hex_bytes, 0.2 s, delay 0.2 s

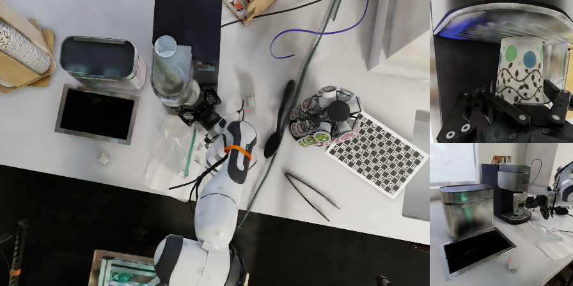R -89 1416 298, -61 17 77, -78 0 -62, 88. Camera 1526, 1 100 9, 100 -1 0

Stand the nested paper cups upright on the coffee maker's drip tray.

80D7F86A480580B804004
